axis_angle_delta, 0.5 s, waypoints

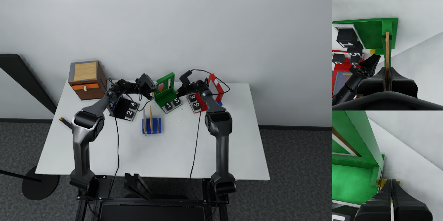R 563 -121 29, 41 46 -78, 70 -71 -5, 0. L 501 35 125, 44 -62 -65, 82 58 1, 5. Camera -98 -50 1001, 47 1 -88, 3 -100 1

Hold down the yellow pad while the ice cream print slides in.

left position: 1.4 -1.9 0.2; rotation: -0.03 -0.74 0.67 0.3; gripper: 0.0
